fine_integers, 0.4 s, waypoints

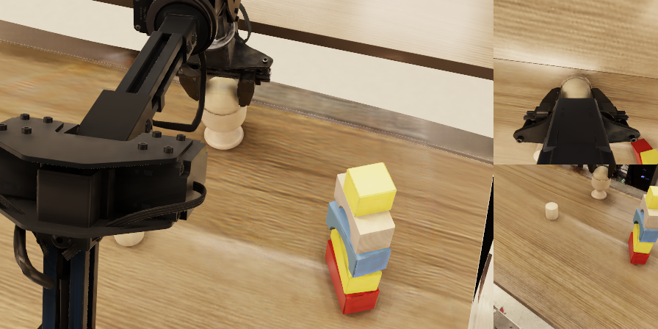R 462 68 79, 24 3 -97, 15 -99 1, 39. Camera -3 -113 589, 59 19 -79, 31 -95 0
46230,6812,7881,-31002,-2435,-3770,3874

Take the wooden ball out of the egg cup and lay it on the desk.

45981,6698,10287,-30973,-2329,-4057,3189
